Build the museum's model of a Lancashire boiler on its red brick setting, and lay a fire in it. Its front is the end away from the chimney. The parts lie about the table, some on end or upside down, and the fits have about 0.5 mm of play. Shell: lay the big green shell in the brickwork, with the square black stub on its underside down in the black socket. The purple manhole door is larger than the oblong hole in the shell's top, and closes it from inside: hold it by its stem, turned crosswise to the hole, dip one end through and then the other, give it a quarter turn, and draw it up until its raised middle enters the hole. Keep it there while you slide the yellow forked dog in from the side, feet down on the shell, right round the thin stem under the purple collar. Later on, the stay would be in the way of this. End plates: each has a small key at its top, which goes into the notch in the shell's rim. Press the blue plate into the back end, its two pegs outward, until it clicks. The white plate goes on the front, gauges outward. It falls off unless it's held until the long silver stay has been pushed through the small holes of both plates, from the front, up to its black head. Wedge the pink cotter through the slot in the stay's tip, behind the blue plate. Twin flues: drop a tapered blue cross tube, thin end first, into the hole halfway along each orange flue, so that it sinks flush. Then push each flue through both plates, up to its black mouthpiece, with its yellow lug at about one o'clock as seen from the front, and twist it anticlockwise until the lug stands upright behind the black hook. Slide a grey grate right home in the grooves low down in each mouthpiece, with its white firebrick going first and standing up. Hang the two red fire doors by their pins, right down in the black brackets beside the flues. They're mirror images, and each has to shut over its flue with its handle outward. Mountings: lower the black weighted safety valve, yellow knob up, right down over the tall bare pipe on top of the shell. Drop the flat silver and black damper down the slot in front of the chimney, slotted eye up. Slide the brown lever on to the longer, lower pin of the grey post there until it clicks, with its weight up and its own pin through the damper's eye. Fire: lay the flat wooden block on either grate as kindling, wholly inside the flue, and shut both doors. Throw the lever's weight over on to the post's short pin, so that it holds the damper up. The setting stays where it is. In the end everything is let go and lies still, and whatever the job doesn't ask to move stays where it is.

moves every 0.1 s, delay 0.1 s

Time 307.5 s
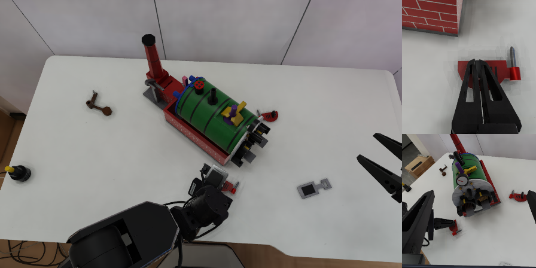C567 R580611294433511574570542558097 L517675293546561564584494446006

L500505500
L499506500
L499506499
L499506499
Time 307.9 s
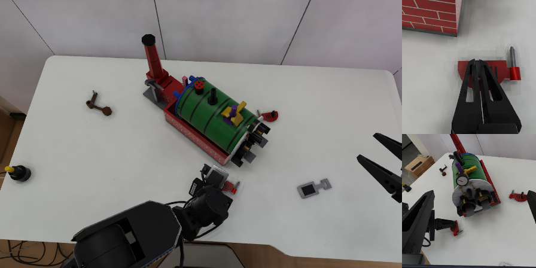C567 R580611294433511574570542558097 L518677294547560565584494446006

L499507499
L499507499
L499505499
L498503499
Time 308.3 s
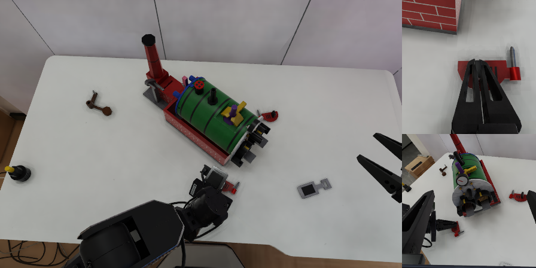C567 R580611294433511574570542558097 L518678294547560565584493446006

L498503499
L498503499
L499503499
L499502500
L499502500
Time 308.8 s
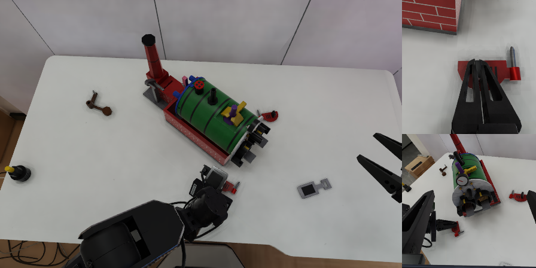C567 R580611294433511574570542558097 L518678294547560565584493446006

L499502500
L499502500
L499502500
L500500500
hold
L500499500
L500498499
L500498499
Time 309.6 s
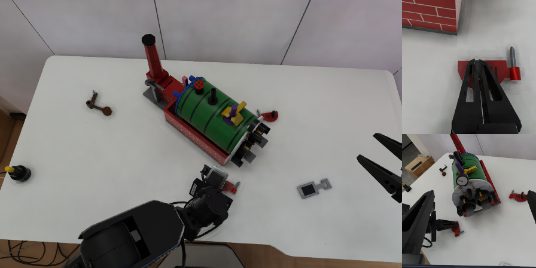C567 R580611294433511574570542558097 L518678294547560565584493446006

L500498499500500499514
L500498499500500499510
L501498500500500499506
L502497500
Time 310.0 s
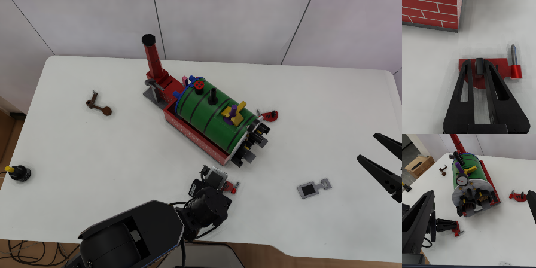C567 R580611294433511574570542558097 L517679294546561565584494446015

L502497500
L501497500
R488510498498500494460 L496491494
R476519496496500487460 L491486488
R476515495496499491460 L492486490
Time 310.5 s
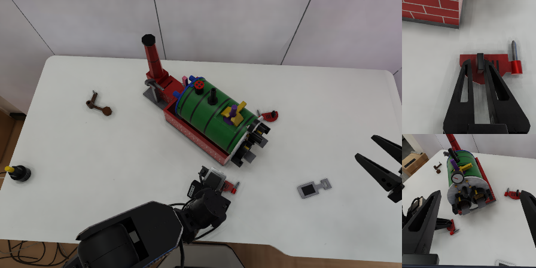C567 R580613294435513575573539556083 L516678293546561564584493446015

R477512495496497490468 L487480496500503497540
R476517496496496486480 L479475499499505496540
R479511496497495490493 L479478503500503497540
R483508498498495492500 L478477505500503496540
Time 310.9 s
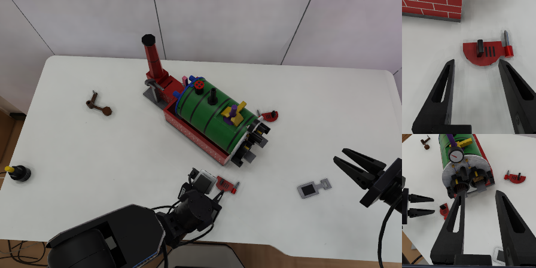C567 R571620292438530573578530555033 L512672289551561560581490442047

R485509498498496490500 L476475504499505495538
R483510498497495489500 L470470507500503495522
R487505498498496493500 L479477507501501496508
R488504499499496493500 L479479506502502496500
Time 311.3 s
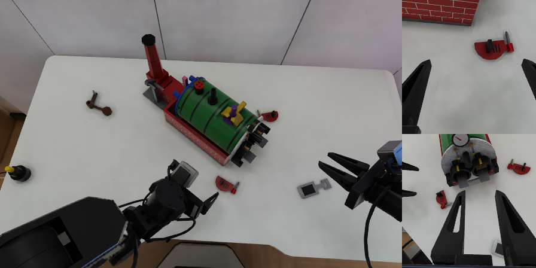C567 R565625291439542567579521558032 L502662290559559555575484436096

R487507499499495491500 L475476505502504495500
R485509498498494490500 L469471508502503494500
R489506499499495493500 L478477508502501495500
R489506499499495493500 L478479507503501496500
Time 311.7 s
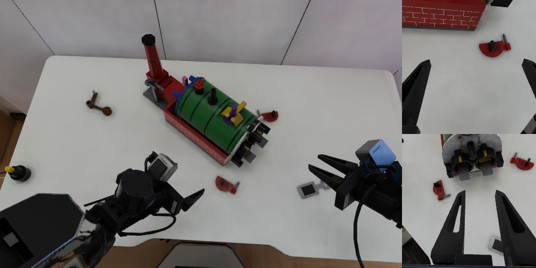C567 R560628291441550563577512562032 L494654291566554552570479432097

R489508499498494491500 L476476505504503495500
R486509498498493490500 L469471508505502494500
R490506499499496493500 L477479507505500496500
R487508498498493491500 L479482507505499497500
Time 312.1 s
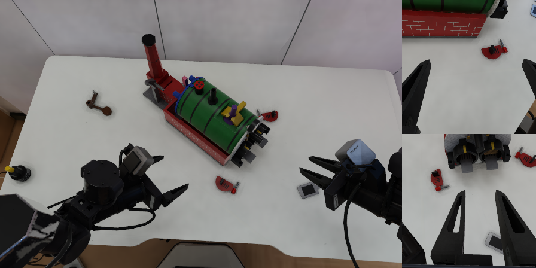C567 R557630290443558558574504567032 L486645293573547550565477427097

R484512498498490486500 L480481505505502496500
R480513498498489485500 L475476508506501495500
R480513497499489485500 L474476508506500496500
R481513497499488484500 L475477507507500497500
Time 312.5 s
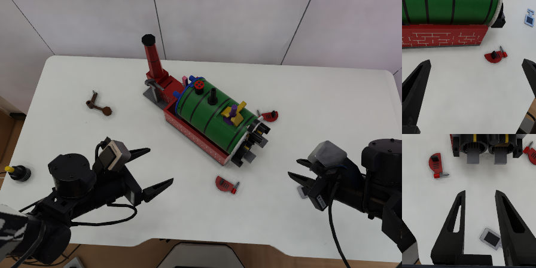C567 R552635290449570551565493576032 L478638294577540550561478423097

R481513497499487484500 L475477507508500497500
R481512497499487485500 L475477507508501497500
R482512497499488485500 L475477507508500497500
R483512497499487485500 L475476508509500497500
